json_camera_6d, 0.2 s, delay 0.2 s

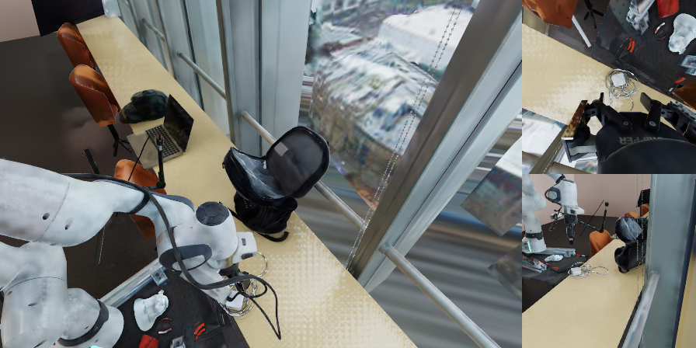R -93 326 825, 4 71 70, -85 -35 39, 82. Camera 1036, 0 -69 -72
{"arm": {"position": [-0.093, 0.326, 0.825], "rotation": [-0.519, 0.615, -0.593, -0.854, -0.345, 0.390], "gripper": 0.082}}

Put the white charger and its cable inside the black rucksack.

{"arm": {"position": [-0.092, 0.367, 0.875], "rotation": [-0.330, 0.683, -0.652, -0.944, -0.230, 0.237], "gripper": 0.082}}
